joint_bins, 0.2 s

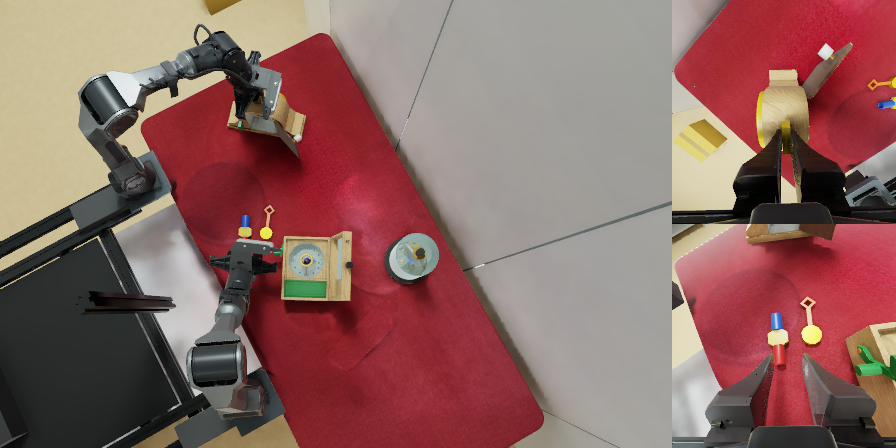R joints 68 107 -31 12 -20 -1, 156 23 49, 30 57 -76, 82 -56 -10, 34. L joints 10 101 -74 -9 61 52, 357 321 171, 13 -10 -99, -64 -77 -1, 9. Camera 283 -223 1397, 8 14 -99, 88 -48 0

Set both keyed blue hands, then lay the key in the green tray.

138 134 142 134 93 126 90 128 128 128 128 128 128 0
